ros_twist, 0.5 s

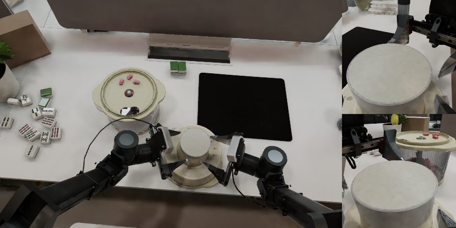R 319 -89 152, 31 94 -11, 95 -32 0, 86. L 320 0 157, 34 -91 -25, -94 -35 0, 87. Camera 62 18 901, 44 3 -90, 8 -100 1

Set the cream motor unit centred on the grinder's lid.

right_twist: {linear: {x: 0.000, y: 0.023, z: -0.015}, angular: {x: 0.01, y: -0.02, z: 0.02}}
right_gripper: {position: 0.071}
left_twist: {linear: {x: 0.001, y: -0.022, z: -0.014}, angular: {x: -0.02, y: -0.01, z: -0.03}}
left_gripper: {position: 0.071}
